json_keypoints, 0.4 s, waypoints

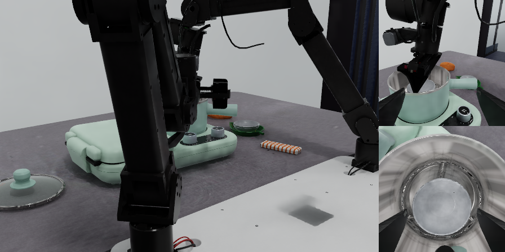R 391 -51 126, 17 11 -98, 55 -84 0, 87. L 245 29 194, 69 -72 -1, -72 -69 0, 87. Camera -440 593 361, 75 -61 -27, -63 -78 0
{"right": {"points": [371.1, -63.6, 244.0, 361.8, -6.1, 126.2, 420.5, -95.5, 126.5]}, "left": {"points": [162.5, 116.0, 195.3, 206.7, -7.8, 194.4, 284.3, 66.5, 194.1]}}

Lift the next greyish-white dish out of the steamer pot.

{"right": {"points": [372.5, -62.7, 234.6, 362.6, -5.0, 116.8, 421.4, -95.3, 116.9]}, "left": {"points": [162.5, 116.0, 195.3, 206.5, -8.0, 194.6, 284.3, 66.5, 194.2]}}
